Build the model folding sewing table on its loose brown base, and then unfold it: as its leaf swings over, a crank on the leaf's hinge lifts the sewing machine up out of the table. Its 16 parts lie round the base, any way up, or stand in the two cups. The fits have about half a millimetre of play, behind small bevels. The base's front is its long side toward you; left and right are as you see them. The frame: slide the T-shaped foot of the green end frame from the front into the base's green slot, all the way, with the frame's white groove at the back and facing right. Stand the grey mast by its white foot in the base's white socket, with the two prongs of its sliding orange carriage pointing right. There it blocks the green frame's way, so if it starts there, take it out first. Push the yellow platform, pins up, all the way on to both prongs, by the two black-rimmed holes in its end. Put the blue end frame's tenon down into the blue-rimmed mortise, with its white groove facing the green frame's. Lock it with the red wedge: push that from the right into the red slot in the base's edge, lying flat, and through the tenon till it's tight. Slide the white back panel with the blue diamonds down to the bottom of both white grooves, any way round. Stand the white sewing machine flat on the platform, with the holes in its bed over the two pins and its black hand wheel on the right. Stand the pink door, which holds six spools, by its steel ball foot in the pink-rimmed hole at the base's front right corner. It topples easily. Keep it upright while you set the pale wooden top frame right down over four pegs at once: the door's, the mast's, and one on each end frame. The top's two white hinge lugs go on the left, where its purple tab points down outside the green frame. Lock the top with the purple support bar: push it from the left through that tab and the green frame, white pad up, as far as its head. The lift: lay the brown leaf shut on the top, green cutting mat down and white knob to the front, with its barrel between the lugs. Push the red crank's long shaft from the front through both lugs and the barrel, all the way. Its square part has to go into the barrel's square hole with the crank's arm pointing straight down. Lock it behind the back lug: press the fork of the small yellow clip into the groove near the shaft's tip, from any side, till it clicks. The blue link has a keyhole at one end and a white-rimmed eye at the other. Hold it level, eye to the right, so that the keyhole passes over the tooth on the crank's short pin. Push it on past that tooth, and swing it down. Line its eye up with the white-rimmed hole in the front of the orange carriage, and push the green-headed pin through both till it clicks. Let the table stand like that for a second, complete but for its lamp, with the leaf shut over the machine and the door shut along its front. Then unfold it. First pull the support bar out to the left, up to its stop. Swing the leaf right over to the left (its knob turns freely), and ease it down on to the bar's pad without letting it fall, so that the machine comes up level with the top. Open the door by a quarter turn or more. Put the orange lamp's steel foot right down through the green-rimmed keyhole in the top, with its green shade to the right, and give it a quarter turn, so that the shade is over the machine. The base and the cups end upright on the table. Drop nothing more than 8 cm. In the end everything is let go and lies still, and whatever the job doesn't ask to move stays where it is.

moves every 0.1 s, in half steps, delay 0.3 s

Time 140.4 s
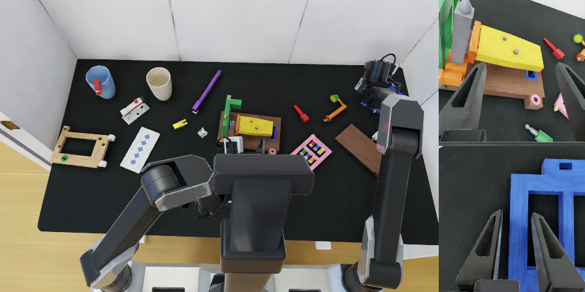C567 R631736406542570558581500442016 L519708346526530592591461486069

R500500500500500500484
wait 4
R500482500
R500464500
R490440500503500503490
R482416507507500505490
R454400504509502521490
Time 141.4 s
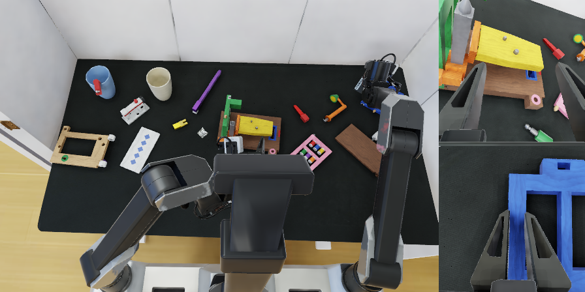C567 R631735405541572556581499442017 L519708346526530592591461486069

R429398498509504537490
R400406491506506549490
R388412482506508555490
R382428472500510557490
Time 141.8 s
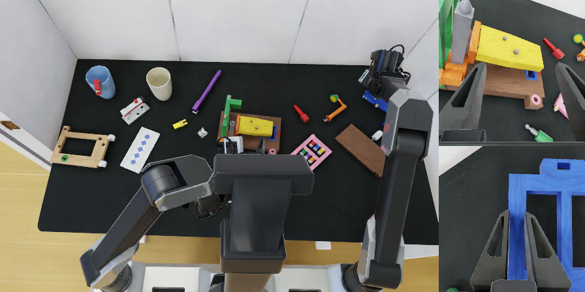C567 R624720404531576557579513440017 L519708346526530592591461486069

R380436463494512559490
R382450459488514558490
R385458456484516557490
R388470454478516556490
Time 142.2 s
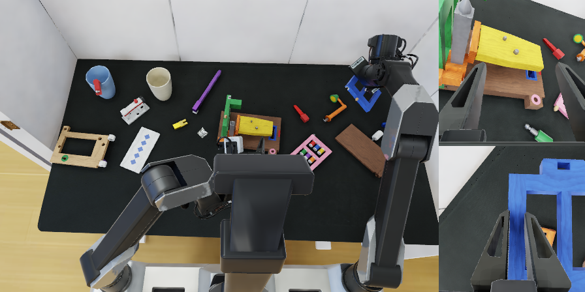C567 R601707398502584554560543432017 L519708346526530592591461486069

R391476451474516554490
R397488452470516552490
R400496452468518549490
R405508453462518546490
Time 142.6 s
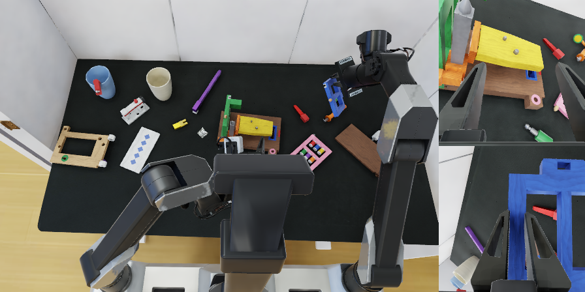C567 R578702389472586542529550418017 L519708346526530592591461486069

R406516450458516544490
R415526455457514540490
R422538460458514534490
R438548468465512526490
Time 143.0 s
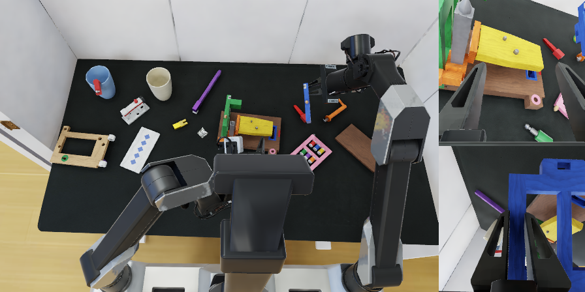C567 R557702379444579524499528404017 L519708346526530592591461486069

R447550473471508521490
R468546482482504512490
R482540491489500506490
R492522496
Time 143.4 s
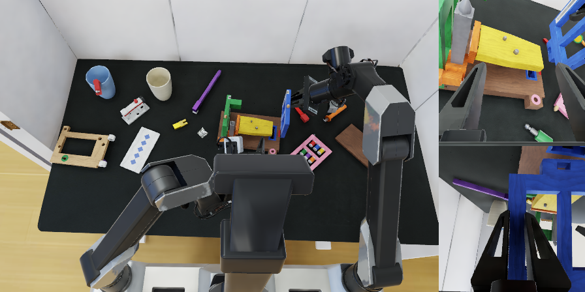C567 R546710373432572512487505401017 L519708346526530592591461486069

R494506499
R496496501
R496496501
R496494501
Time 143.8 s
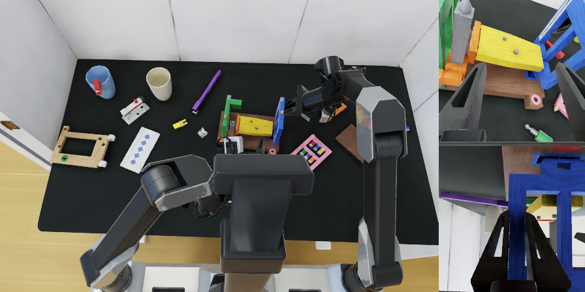C567 R544716372431572508488499401017 L519708346526530592591461486069

R496494501
R497496500
hold
hold
hold
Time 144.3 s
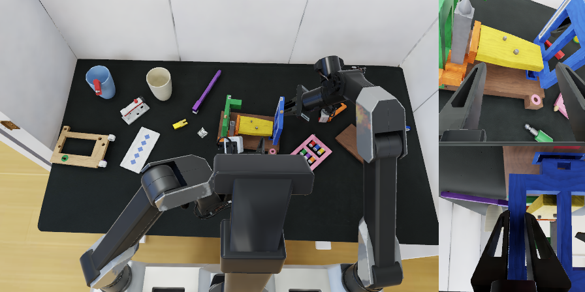C567 R544715372430571509487500401017 L519708346526530592591461486069

hold
R497504500
R492508499502502499490
R493508498
R497504497
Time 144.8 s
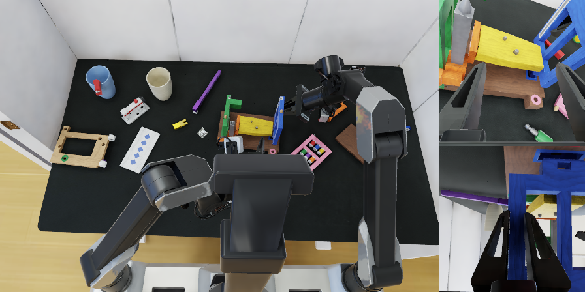C567 R543715372430571509487500401017 L519708346526530592591461486069

hold
hold
R503506503
R504512502
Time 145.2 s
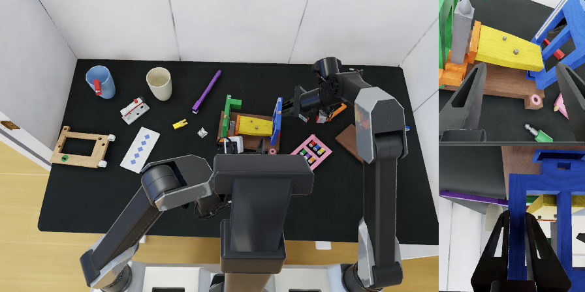C567 R543716372430571510487501401017 L519708346526530592591461486069

R504516502
R506516501
R504512502
R503508500
R503506500
R503506500
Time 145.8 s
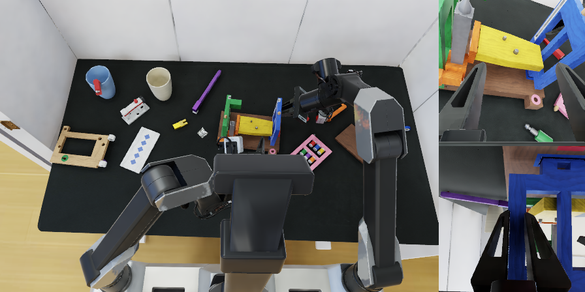C567 R543718372430571510487501401017 L519708346526530592591461486069

R503506500
R501504502
hold
R502504499
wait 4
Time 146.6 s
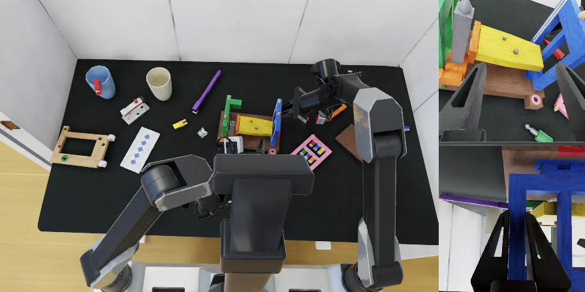C567 R543718372431571510487501401017 L519708346526530592591461486069

R500504500
R500510500
R500510500
R500512500
R500514500
R500510500
